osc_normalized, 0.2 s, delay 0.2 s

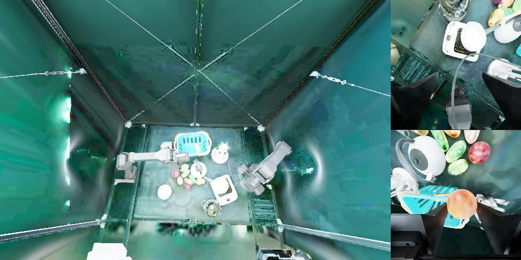R -80 -105 172, -29 17 -94, 8 -98 -20, 49. L 95 333 216, 6 -17 -98, -83 -56 4, 86. Camera 234 -13 1262, -44 3 -90, 2 100 2

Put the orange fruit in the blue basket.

[-0.096, 0.180, 0.170, 0.064, -0.064, 0.018, 0.03, 0.000, 0.000, 0.000, 0.000, 0.000, 0.000, -1.00]
